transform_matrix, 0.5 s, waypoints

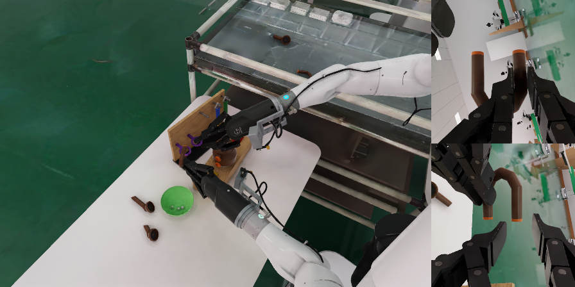R 499 132 270, 47 84 -28, 45 4 89, 24. L 510 193 220, 99 -10 -9, -7 25 -97, 12. Camera 135 486 928, 40 -46 -79, -75 -66 0
right matrix: -0.757 0.452 0.472 0.499 0.547 0.044 0.836 0.132 0.358 0.891 -0.280 0.270; gripper: 0.024
left matrix: -0.115 -0.066 0.991 0.510 -0.963 0.253 -0.095 0.193 -0.244 -0.965 -0.092 0.220; gripper: 0.012

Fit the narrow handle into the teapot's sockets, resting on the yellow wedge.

right matrix: -0.758 0.453 0.470 0.498 0.545 0.045 0.837 0.133 0.357 0.891 -0.281 0.269; gripper: 0.026
left matrix: -0.131 -0.054 0.990 0.507 -0.956 0.272 -0.112 0.187 -0.263 -0.961 -0.087 0.223; gripper: 0.010
